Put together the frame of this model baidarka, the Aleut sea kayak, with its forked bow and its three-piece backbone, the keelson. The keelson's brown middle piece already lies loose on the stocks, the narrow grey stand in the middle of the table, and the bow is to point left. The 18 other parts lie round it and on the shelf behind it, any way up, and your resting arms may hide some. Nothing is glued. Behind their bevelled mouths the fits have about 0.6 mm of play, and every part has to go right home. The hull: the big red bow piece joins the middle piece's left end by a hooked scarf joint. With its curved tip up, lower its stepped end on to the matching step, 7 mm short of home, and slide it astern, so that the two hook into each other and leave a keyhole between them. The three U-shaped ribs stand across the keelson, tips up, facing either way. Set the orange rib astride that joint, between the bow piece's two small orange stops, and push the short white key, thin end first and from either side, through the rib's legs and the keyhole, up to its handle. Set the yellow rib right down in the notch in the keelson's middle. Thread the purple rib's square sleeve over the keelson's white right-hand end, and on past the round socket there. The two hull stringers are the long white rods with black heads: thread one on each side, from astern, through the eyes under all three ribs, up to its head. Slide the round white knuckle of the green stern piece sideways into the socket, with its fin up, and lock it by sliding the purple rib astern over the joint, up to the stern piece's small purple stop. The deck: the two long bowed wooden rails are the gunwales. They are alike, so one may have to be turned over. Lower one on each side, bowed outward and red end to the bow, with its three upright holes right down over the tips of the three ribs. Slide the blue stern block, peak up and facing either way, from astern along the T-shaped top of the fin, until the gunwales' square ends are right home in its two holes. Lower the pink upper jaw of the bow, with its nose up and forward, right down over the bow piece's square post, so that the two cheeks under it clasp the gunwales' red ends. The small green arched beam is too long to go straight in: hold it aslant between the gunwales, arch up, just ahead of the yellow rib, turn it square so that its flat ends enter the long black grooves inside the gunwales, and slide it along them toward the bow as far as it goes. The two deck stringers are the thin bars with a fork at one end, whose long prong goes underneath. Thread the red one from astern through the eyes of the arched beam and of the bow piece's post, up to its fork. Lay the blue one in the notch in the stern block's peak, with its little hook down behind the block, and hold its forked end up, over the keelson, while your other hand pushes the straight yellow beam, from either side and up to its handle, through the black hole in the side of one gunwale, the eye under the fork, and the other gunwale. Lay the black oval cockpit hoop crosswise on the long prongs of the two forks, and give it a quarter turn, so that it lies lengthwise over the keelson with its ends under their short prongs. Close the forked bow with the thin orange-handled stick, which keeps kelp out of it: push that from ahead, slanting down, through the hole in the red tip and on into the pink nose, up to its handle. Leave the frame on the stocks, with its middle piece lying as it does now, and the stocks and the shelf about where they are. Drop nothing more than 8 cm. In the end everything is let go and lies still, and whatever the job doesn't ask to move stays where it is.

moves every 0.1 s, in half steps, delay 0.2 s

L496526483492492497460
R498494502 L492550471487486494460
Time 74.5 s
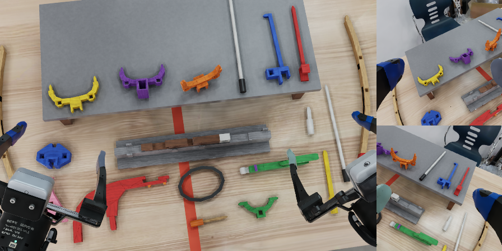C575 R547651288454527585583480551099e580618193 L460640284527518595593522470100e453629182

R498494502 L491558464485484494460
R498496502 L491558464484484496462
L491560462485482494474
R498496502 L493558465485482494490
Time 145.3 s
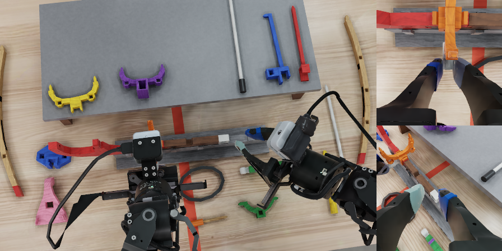C575 R522676292424542549554500584020e586623228 L486696283495586551599499512011e469641208

L498502514
L498500512
L501498506
L501498504
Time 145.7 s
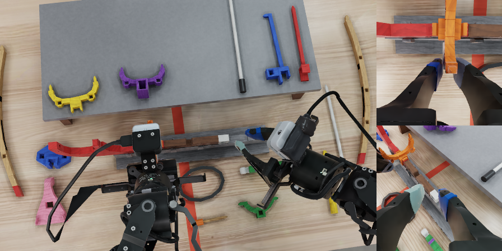C575 R522676292424542549554500584020e586623228 L486696285495586550599499512011e469642210

L500498502
hold
hold
hold
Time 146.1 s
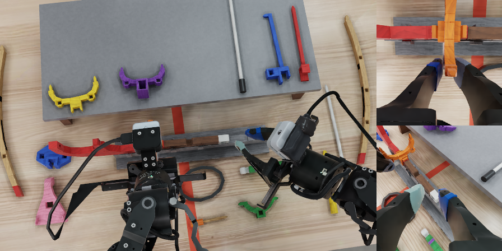C575 R522676292424542549554500584020e586623228 L486696286495587549599499512011e469642211

L500500500502500500525
L500500500502500500525
L500500498500500500515
hold
hold
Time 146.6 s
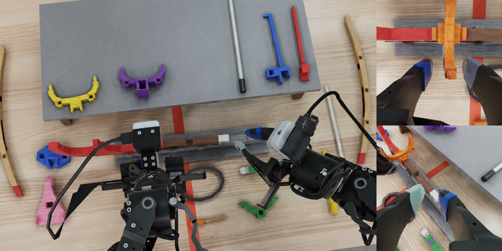C575 R522676292424542549554500584020e586623228 L486695286495586550599499512034e469642211

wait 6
L501468492
L502436486
L497404490502498500500
L493390489498498500500
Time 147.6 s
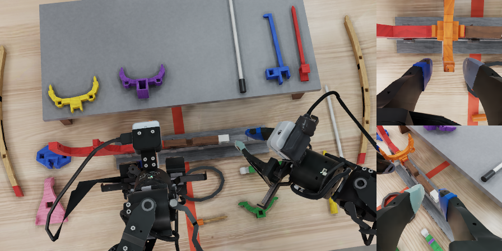C575 R522676292424542549554500584020e586623228 L486691285495587549599499512035e468642210

L467402522496496497540
L442418557498496498540
L426450569498494502540e481494570
L435474562498494502531e482490560
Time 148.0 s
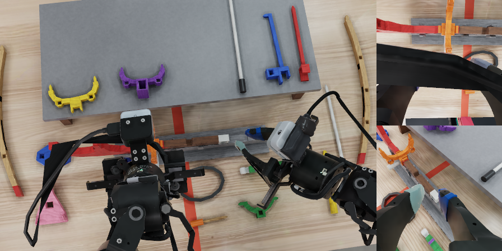C575 R522676292424542549554500584020e586623228 L483674284496589545599498514058e465641213

L443492553494496501519
L459494537496498501507
L457496537496496501500
L452500544494496499500
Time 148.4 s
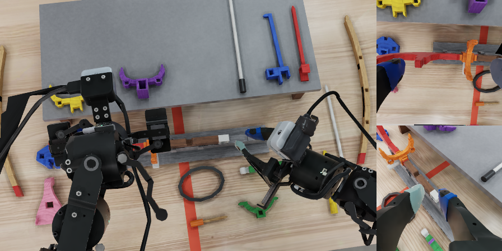C575 R522676292424542549554500584020e586623228 L471669296494590543599499517098e461640225

L438496554496494501500
L457496537e469480536
L459502535496498499500e469478534
L454510540494498501500
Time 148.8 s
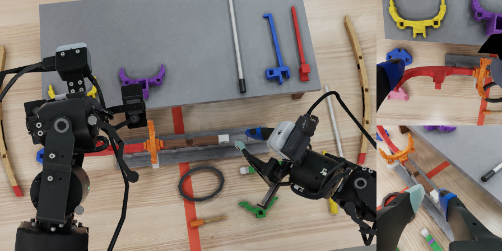C575 R522676292424542549554500584020e586623228 L462669303493592539598499519098e458637233

L452508544
L459506535498496500500
L475504521
L484508516498498500500
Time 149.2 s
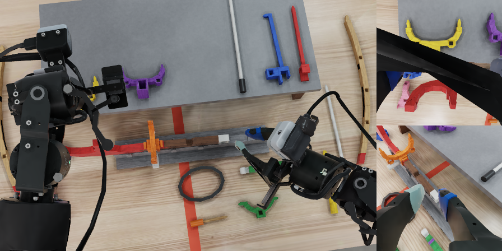C575 R522676292424542549554500584020e586623228 L455671310493593536598500520098e455633239

L490514513
L490516513
L492514511
L494510511
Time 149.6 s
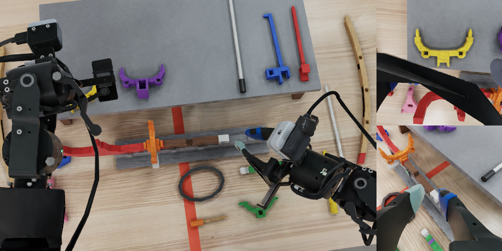C575 R522676292424542549554500584020e586623228 L451674313492593535598500521098e454631242

L494508511e492490511
L496508512500500500500e492490511
L491508509
L491504507
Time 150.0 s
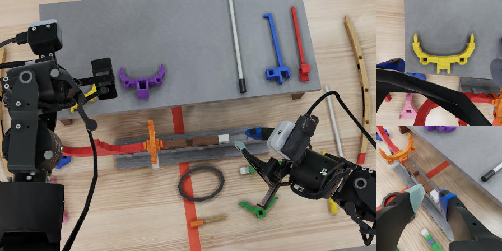C575 R522676292424542549554500584020e586623228 L451677314494593535598499521098e454630243

L495500505
L499496504
L499496504
L499496504
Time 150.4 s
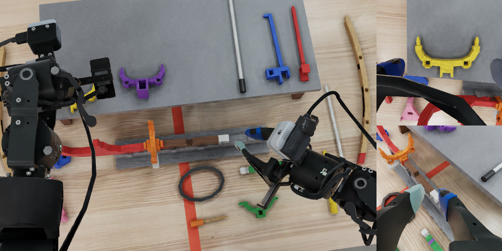C575 R522676292424542549554500584020e586623228 L449678315492594534598500521098e454630244

L499496504
L499496504
hold
hold
hold
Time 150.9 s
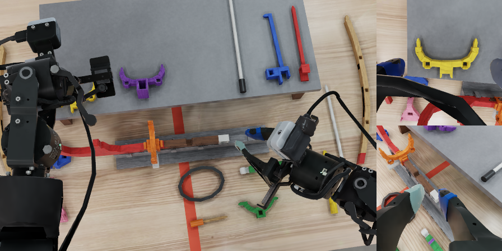C575 R522676292424542549554500584020e586623228 L450677315492593535598500521098e454629244

L499512504
L499522506
L499526504
L504518503
L504514503
L504514503
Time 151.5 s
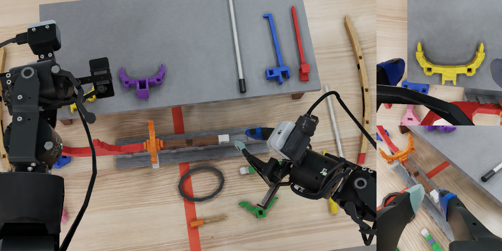C575 R522676292424542549554500584020e586623228 L448681316492593535598500522098e454629245

L504516503
L504516503
L503514504
L504508503498500500477
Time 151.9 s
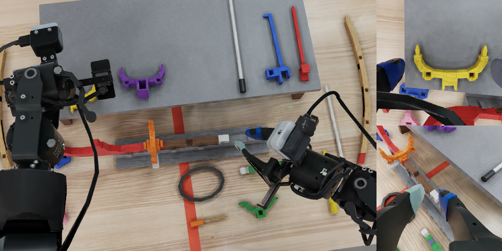C575 R522676292424542549554500584020e586623228 L448684317492593535598500522098e455628246

L502504500498500500477
L504500501500500500487
L502500500500502500489
L502502500500502500489
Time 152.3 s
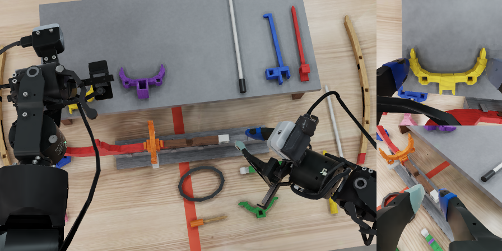C575 R522676292424542549554500584020e586623228 L448685317492594534598501522088e455628247

L502502498500500500489
hold
hold
hold
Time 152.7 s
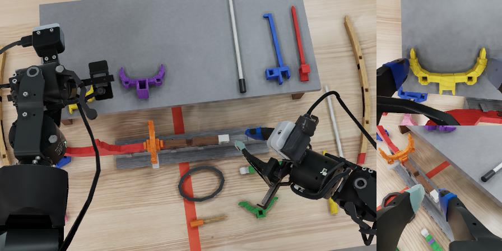C575 R522676292424542549554500584020e586623228 L449685317492593535598500521088e455628247

hold
L503470496
L505442495
L500448500
L508462489515510494490
L522466473522520487490
L531466462526524487490
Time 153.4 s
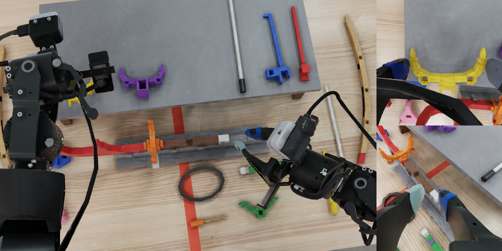C575 R522676292424542549554500584020e586623228 L451676317494593537598498520088e454629244

L537466461530524488490
R493488489508488503514 L542472457528526486490
R487476478517474506514 L538476457528526486490
R488472472519470507507 L538476459530524488490
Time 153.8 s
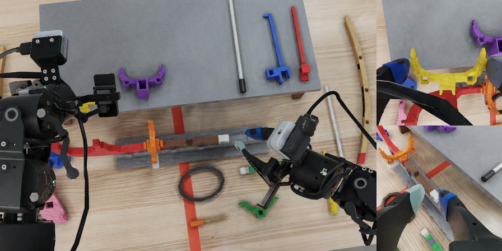C575 R521675292423541548553499585023e586623228 L458670310510584553599486502088e451635231

R487474474519470507500 L538478455528524488490
R487472474521470509500 L540478455526524485490
R487474474519470509500 L538478455528524488490
R487474474519470507500 L540478455528524488490
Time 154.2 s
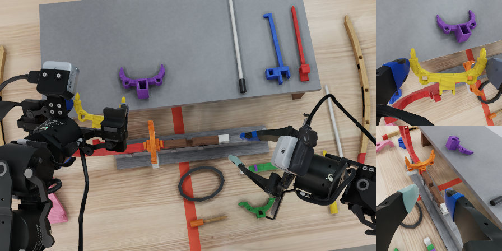C575 R518669287412530536534489593033e588621229 L467665302529570566596477481088e449637216

R487472474521470507500 L540480453526524485490
R487472474521470509500 L540478455526524485490
R487474474519470509500 L540480455526524487490
R487474476519470509500 L540478455526524487490
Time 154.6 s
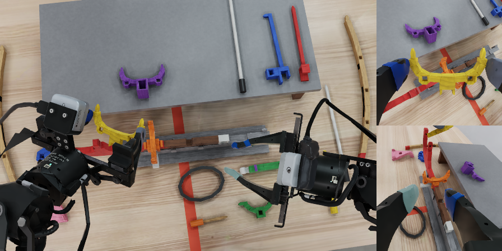C575 R515664281404520520515476596033e588620232 L475660294547551572588473461088e448637204

R485472476521470509500 L540480455526524487490
R485472476521472509500 L540480455526524485490
R485470474521470509500e499490526 L540480453526524485490e471476478
R490480485513482506500e499490520 L524494471513514492490e459476491
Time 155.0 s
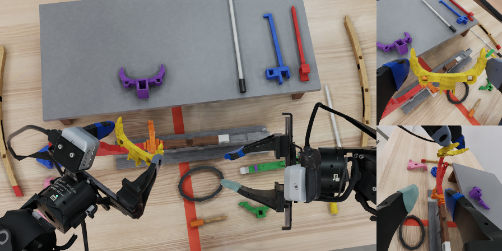C575 R512658276401513501496463593033e588620236 L484654286564531571577475441088e448634197

R492484487512484504500 L522500471511514495490
R492484483512482504500 L526490473515514492490
R490480485513482506500 L528490469515516492490e480488501
R491486491509490505500 L516496482507510495490e469484508
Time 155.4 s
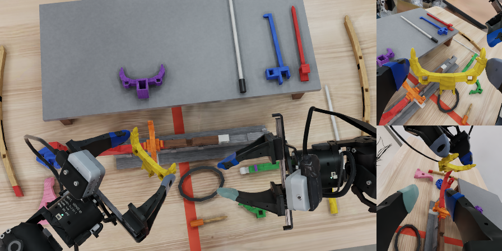C575 R510655272401510488484454587033e587619239 L489651280573516566568479430088e443631194

R489492492506492503500 L510502485504508499490
R485494492504492503500 L509492489509508495490
R485492492503494504500 L512494487509508495490
R487494492504494503500 L511496489508508497490e472486514
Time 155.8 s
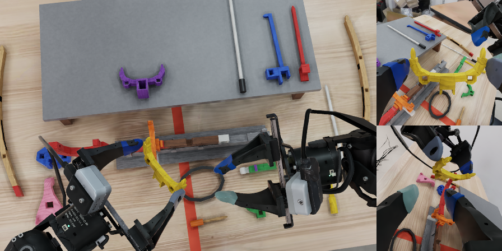C575 R509653270402509481479449583033e587618241 L493649276578509562562481424088e440629194

R489494492504494503500 L511496489506506497490e465482520
R487492494504494503500 L509498489506506499490
R489494492504494503500 L509494489506506497490
R491496495504496503500 L505496495504506499490
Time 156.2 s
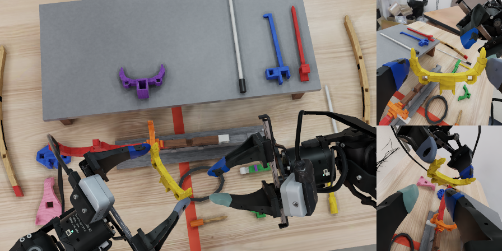C575 R507652269403508478477447582033e586619242 L495648274581503558558484420088e437627196

R495496495e501494510 L502498498e482490516
R496496497e501492510 Le482490514
hold
hold
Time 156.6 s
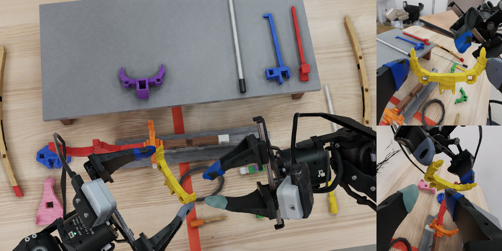C575 R505651268403507476476445580033e585619243 L496648273583500556556485418088e435627197

hold
hold
R486500496
R477500489498502500500
R476500485
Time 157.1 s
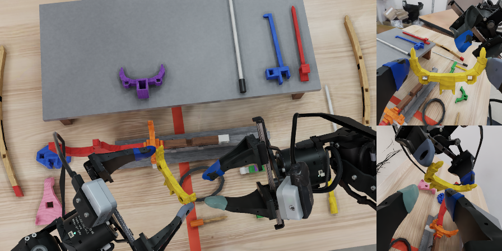C575 R505651268403508476476445580033e586619243 L496648273583501556555485418088e434626198

R482500486
R485502488
R483502490
R481502489
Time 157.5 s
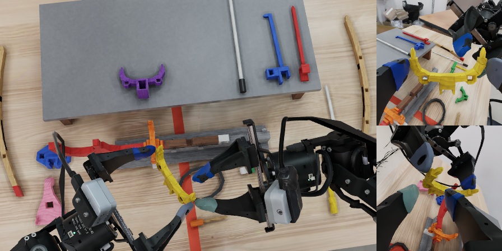C575 R502651267403508477476445580033e585619243 L496648273583501556555485418088e434626198

R483502490
R483502490
R489504491
R493502491496498499475
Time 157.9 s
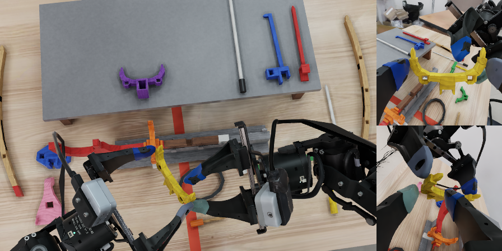C575 R499651267403508477476445580033e584620243 L496648273583501556555485418088e434626198

R499502494496500499475
R499502496496500499487
R499500496498500502493
R499500496498500502493
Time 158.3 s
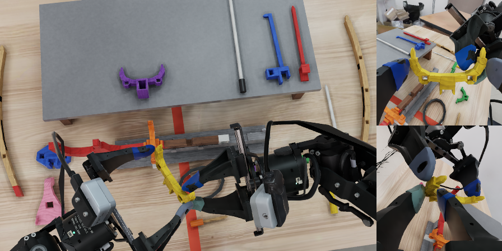C575 R498652266403509477476445580017e583621243 L496647273583500556556485418088e434626198

R499500496498500502493
hold
hold
hold
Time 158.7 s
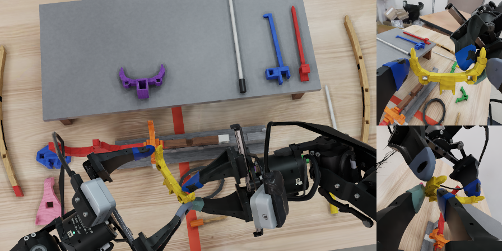C575 R498652266403508477476446580017e583621243 L496648273583501556556485418088e434626198

hold
L500502500500500500514
L500502500500500500512
L500500500500500500509
hold
